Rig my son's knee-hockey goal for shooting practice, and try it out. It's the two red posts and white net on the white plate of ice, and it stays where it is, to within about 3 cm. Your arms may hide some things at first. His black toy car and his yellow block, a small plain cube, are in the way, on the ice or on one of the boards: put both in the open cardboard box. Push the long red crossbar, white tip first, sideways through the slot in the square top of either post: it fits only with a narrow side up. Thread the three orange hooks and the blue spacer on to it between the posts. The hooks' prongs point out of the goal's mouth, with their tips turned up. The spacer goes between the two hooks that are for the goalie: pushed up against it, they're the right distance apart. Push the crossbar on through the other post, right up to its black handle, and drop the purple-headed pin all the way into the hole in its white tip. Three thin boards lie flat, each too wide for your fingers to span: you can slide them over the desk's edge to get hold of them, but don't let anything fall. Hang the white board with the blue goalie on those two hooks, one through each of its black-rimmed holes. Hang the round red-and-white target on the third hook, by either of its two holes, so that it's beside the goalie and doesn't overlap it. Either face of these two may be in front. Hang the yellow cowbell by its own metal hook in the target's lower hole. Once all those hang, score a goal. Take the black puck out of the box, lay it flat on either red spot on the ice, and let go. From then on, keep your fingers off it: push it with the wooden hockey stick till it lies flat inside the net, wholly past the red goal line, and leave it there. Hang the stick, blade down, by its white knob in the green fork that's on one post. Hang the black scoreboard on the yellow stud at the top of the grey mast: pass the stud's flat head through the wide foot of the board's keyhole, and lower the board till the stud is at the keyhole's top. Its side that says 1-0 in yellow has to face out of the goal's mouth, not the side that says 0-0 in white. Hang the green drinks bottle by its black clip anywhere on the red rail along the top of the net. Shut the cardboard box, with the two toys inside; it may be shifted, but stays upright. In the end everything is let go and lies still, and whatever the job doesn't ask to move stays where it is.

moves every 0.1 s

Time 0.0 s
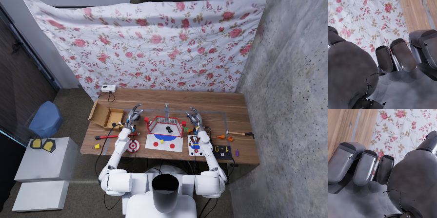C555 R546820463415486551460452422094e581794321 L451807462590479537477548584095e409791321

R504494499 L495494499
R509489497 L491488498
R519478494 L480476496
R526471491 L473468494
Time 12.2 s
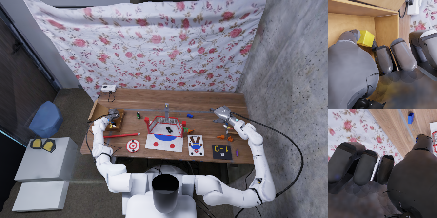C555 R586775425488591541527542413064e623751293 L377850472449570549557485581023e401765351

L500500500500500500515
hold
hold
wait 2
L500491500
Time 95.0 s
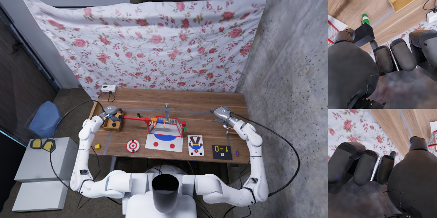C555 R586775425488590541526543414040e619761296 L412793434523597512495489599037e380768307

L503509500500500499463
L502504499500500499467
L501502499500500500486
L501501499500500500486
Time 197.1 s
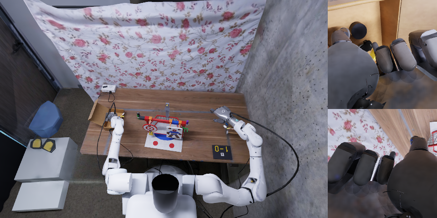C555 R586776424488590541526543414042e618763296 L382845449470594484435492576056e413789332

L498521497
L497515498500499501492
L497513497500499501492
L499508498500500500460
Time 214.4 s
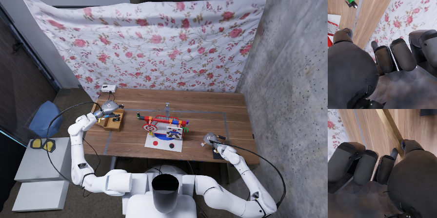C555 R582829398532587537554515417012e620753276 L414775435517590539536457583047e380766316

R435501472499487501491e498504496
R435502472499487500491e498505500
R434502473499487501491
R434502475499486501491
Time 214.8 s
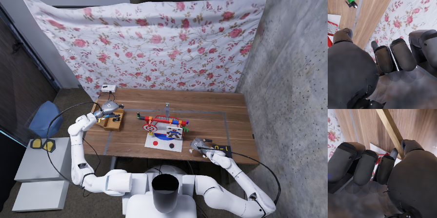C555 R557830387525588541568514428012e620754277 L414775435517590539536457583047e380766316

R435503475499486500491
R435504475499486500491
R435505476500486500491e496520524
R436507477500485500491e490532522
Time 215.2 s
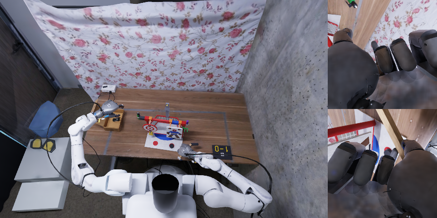C555 R532834376518589542581512442012e619758286 L414775435517590539536457583047e380766316

R434505480500485501491
R435506482501485501491
R434507483501485502491
R445509486500487502491
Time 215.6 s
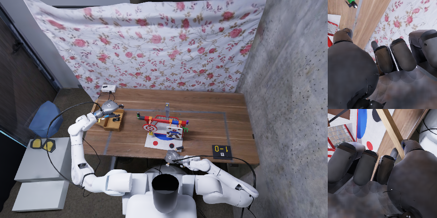C555 R507839367509589544591511460012e612774293 L414775435517590539536457583047e380766316

R457512491500489501491
R477512497500495501491
R491510500
R499506501
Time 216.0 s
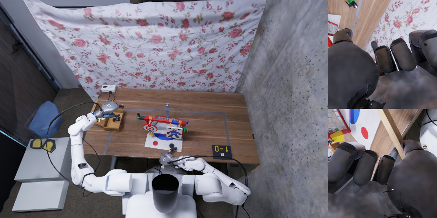C555 R499843366505589545593512466012e606781296 L414775435517590539536457583047e380766316

R500503500
hold
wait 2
R499509500500500499491
R499517501
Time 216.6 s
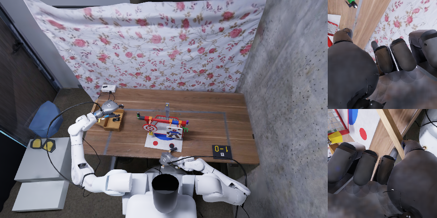C555 R499846366505589545593511466012e605782296 L414775435517590539536457583047e380766316

R496515508499499499491
R493508517
R491501526
R490499529
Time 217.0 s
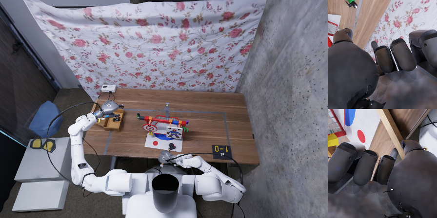C555 R497850372506590544594510467012e601786301 L414775435517590539536457583047e380766316

R490498530
R490497530
R489497531
R488497532
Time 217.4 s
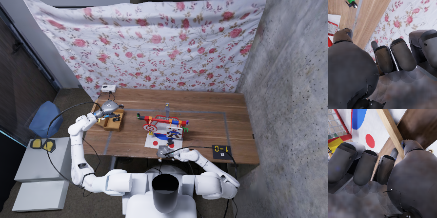C555 R493850383506590544594510467012e595789309 L414775435517590539536457583047e380766316

R488497533
R489497533
R489497531
R489497530
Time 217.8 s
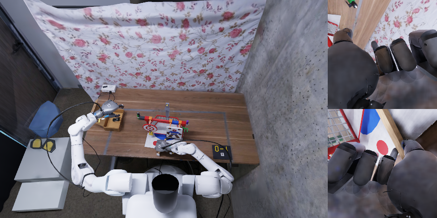C555 R489850394506590544594510467012e589791319 L414775435517590539536457583047e380766316

R489497527
R490497526
R492497523
R493498520
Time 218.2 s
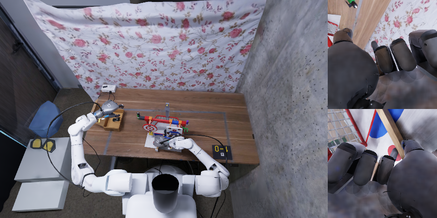C555 R486850404506590544594510467012e584791326 L414775435517590539536457583047e380766316

R496498511
R498498504
hold
hold
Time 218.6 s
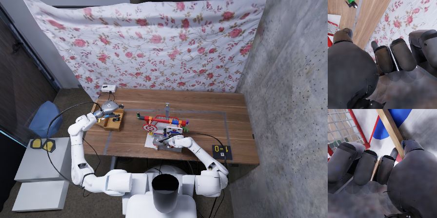C555 R485849405506589544594510467012e583790327 L414775435517590539536457583047e380766316

hold
R503499492
R506499483
R512500470
R517501461
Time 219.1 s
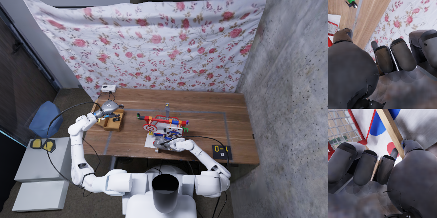C555 R487848398505589545594511467012e587790321 L414775435517590539536457583047e380766316

R519502452
R520503448
R521503446
R522503446
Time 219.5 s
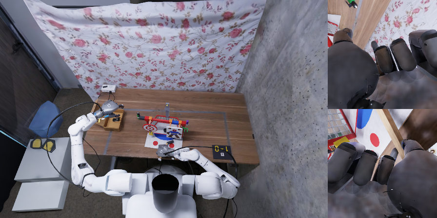C555 R494847380505589545594511467012e598787307 L414775435517590539536457583047e380766316

R525489463497503502491
R528474479495505505491
R541464498494509510491
R552463503492512514491
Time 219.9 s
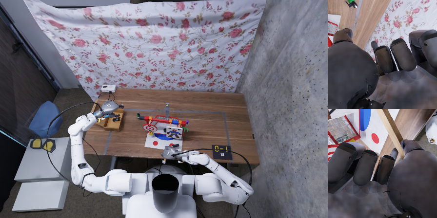C555 R505834373496592538588521457012e610775296 L414775435517590539536457583047e380766316

R561467505490515516491e543428472
R561471502489516517491e530436464
R561478500487516517491
R559480499485517520491
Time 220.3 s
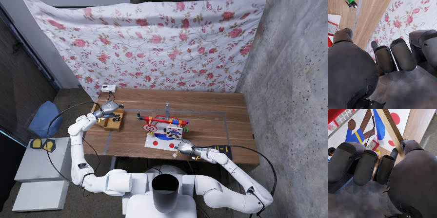C555 R526819376476593527568536436012e620756283 L414775435517590539536457583047e380766316

R555482503485519522491
R549484507486520522491
R541489509486520522491
R534491511487519522491
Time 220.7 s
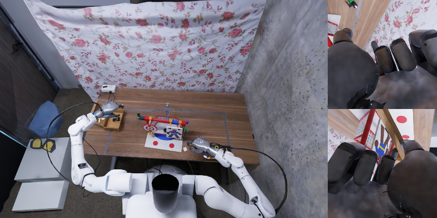C555 R544811380452585519535539415012e618756271 L414775435517590539536457583047e380766316

R524497513487518522491
R517500515487518523491e491514490
R506505517487518523491e489519493
R499506521487519523491
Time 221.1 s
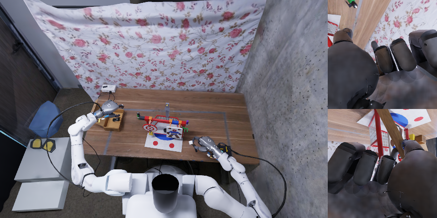C555 R549811386430569521499528404012e614762268 L414775435517590539536457583047e380766316

R486509523488517523491
R476511525489516522491
R470511526491513518491
R469509527494509514491
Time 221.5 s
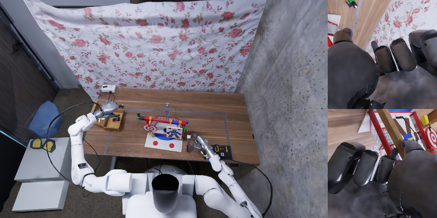C555 R541817396419552528472508404012e608772268 L414775435517590539536457583047e380766316

R478504522498504507491
R488500516
R497498509
R499499503
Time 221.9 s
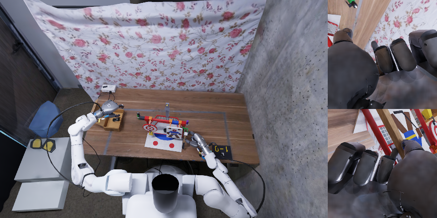C555 R537817401418548529470507405012e605777272 L414775435517590539536457583047e380766316

hold
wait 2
R500501504
R500502507499501499491
R501501506
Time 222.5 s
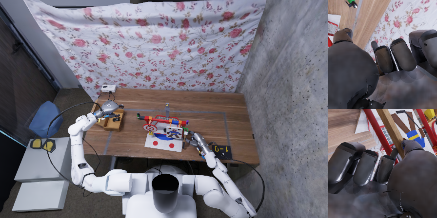C555 R537818403418549530469506405012e605778273 L414775435517590539536457583047e380766316

R500499505
R500499507
R501500506499501500491
R501500507
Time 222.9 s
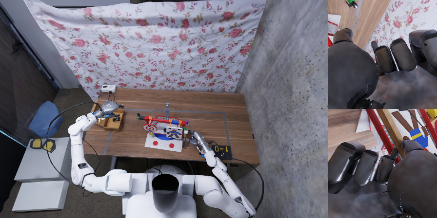C555 R538818405419550530469506405012e605778275 L414775435517590539536457583047e380766316

R500499507
R501499505
R501499503
hold
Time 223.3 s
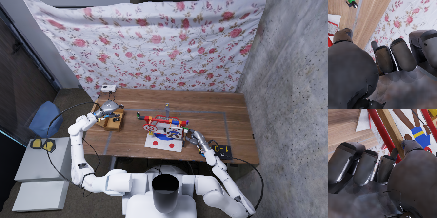C555 R538818407419550530468506405012e605779276 L414775435517590539536457583047e380766316

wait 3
R501501504
R501501508
R501499508
R501499507
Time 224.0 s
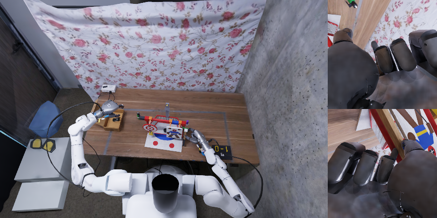C555 R538818409419550530468505405012e605780277 L414775435517590539536457583047e380766316

R501500507
R501501507
R500502504
R500505502
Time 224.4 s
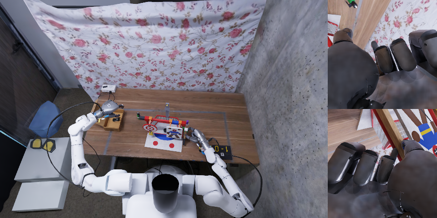C555 R538819411419550530468505405012e604781279 L414775435517590539536457583047e380766316

R500504500
hold
hold
hold
R500501500500500500519
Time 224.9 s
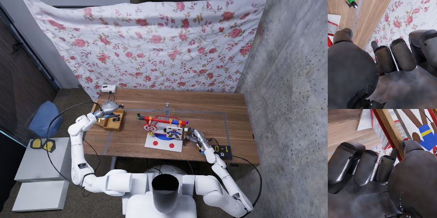C555 R538819411418550530468505405012e604781280 L414775435517590539536457583047e380766316

R500501500500500500519
R500501500500500500512
hold
hold
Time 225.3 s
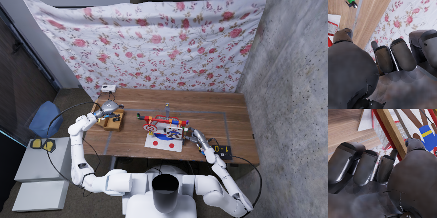C555 R538820411419550530468505405025e604781280 L414775435517590539536457583047e380766316

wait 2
R507495498 L503505504498498500500
R514491495 L506511509497496500500
R525485493501499497500 L514523519495494501500
R533481491501498494500 L520533528492491502500
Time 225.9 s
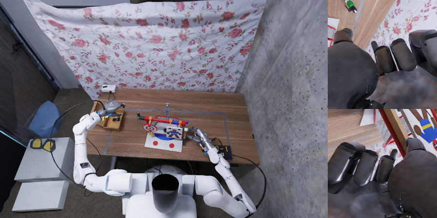C555 R545814410419550530469507405025e607776278 L416782441512593535529463588047e382768319

R542472497504496486500 L527538533491491502500
R546466502507494478500 L530537535492492501500
R546460509509493473508 L529539536493492500500
R545458514509492471508 L529541535493492500500
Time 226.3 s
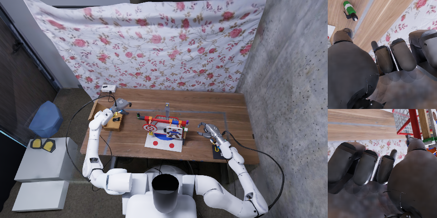C555 R563800411435570530482524405030e616763278 L425799455506597525516474595047e390774328

R540459518509492471507 L527543532493492501500
R537460522510492471505 L526544530493493501500
R533461522510492471506 L522540524494495500500
R531461524510492471505 L518535519496496500500
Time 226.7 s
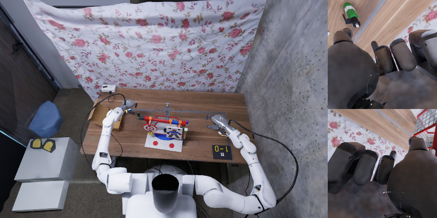C555 R578786419465587534507538408038e622752285 L432817465502599516507483598047e400777337

R525466520509493475505 L512523513498497500500
R521471517508494478500e503490518 L509515507498498499500
R514481511506496485500e501498512 L504506504
R509483509505498492500 L501501502
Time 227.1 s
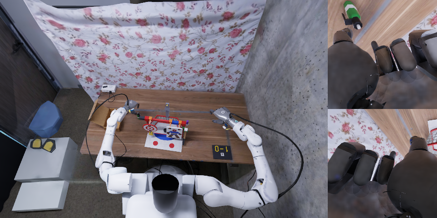C555 R585777424486590540524543413041e624747291 L435822468502599514505486599047e404778340

R504491504502499496500
R501496502
hold
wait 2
L501506500
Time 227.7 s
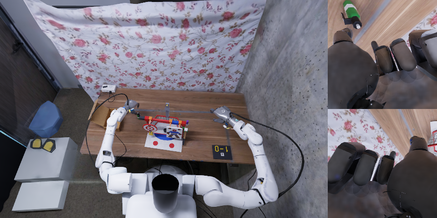C555 R586776425488590541526543413041e624746292 L435822468502599515505485599047e404778340

L502513500
L503523500
L504530500499501500500
L503528499499501500493
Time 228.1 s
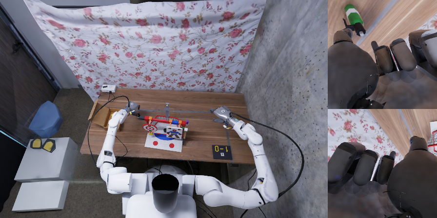C555 R586776425488590541526543413041e624746292 L436831469502599515505485599045e405779341

L503521500499501500493
L502514502500501500493
L501512502
L500507501500500500466
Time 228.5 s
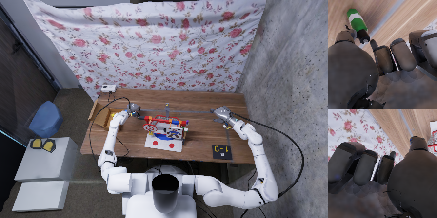C555 R586776425488590541526543413041e624746292 L437836469502599515506485599026e407779342

L500504499499500500468
L501502499499500500486
L501502498499500500485
L501502498500500500485
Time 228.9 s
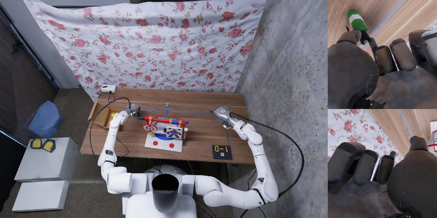C555 R586776425488590541526543413041e624746292 L437836470502599515506485599018e407779342

L500502498
L500502499
L500502499
L499502499
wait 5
L500492499
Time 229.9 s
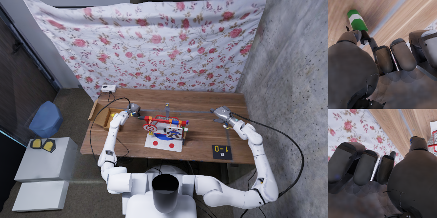C555 R586776425488590541526543413041e624746292 L437836469502599515506485599018e407779342

L500483499
L505465500500502500490
L510449503501505500490
L525440505503511500490
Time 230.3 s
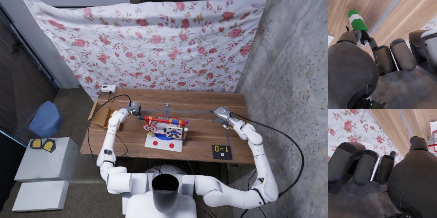C555 R586776425488590541526543413041e624746292 L439828467502599511509489599018e405778342

L538439505503516499490
L549443503503519499490
L552446504503519500490
L558454503503520500490
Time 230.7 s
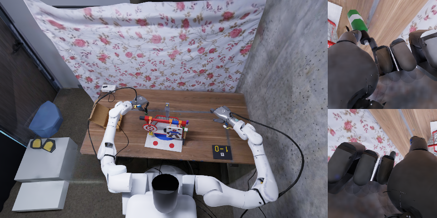C555 R586776425488590541526543413041e624746292 L459808465505599511537488592018e408769353

L562459503502521499490
L566470502502523499490
L568477503502524499490
L556494503502520500490
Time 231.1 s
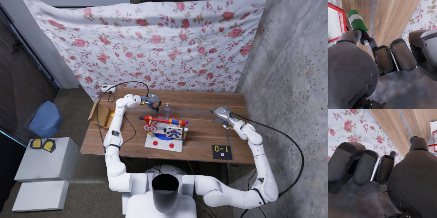C555 R586776425488590541526543413041e624746292 L484803463509599509564487576018e419756367

L545505504502517500490
L524517504501509500490
L509521504
L503516504
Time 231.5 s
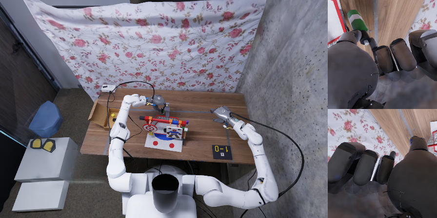C555 R586776425488590541526543413041e624746292 L492812463510599508572487568018e430746374

L502512502
L503500503
L503495504
L503493504
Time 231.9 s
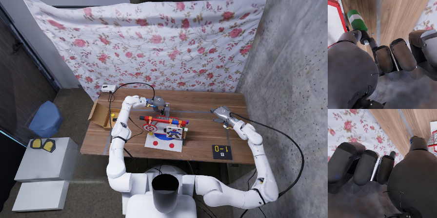C555 R586776425488590541526543413041e624746292 L492815463510599508572487568018e432745374

L502493503
L503493503
L503493503
L501496503
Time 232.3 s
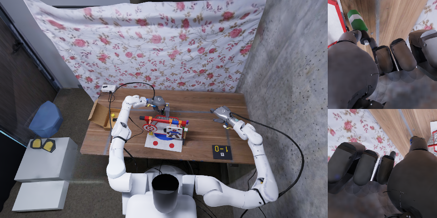C555 R586776425488590541526543413041e624746292 L492814464510599509572487568018e432745374

L501497502
hold
hold
hold
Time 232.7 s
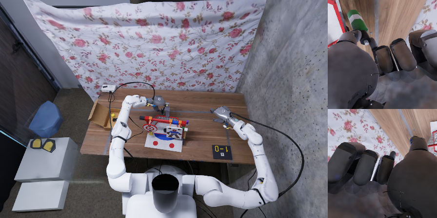C555 R586776425488590541526543413041e624746292 L492814464510599509572486568018e431745374

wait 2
L500501496
L499502493500501499490
L498505490e489513494
L496507491
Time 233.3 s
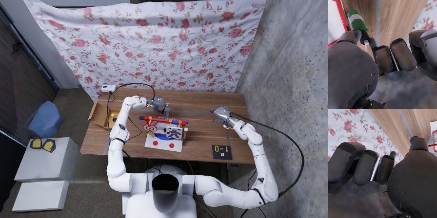C555 R586776425488590541526543413041e624746292 L493814462511599509573486567018e428748373

L497505494e495505497
L497507497e501499501
L497509499e505495503
L498508499e506494503
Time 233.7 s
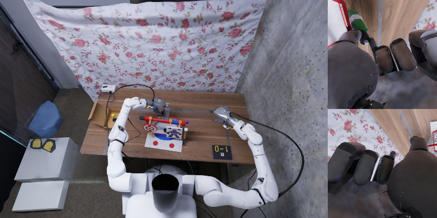C555 R586776425488590541526543413041e624746292 L493816461512599509573485567018e427751371

L498507500e506494504
L498506501e507493504
L498505501e507493504
L499503500e506494503
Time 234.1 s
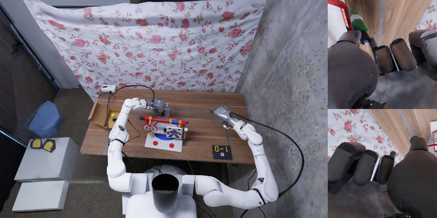C555 R586776425488590541526543413041e624746292 L492818461512599509573485567018e427751372

Le505494503
Le505494503
Le505495503
Le505495503
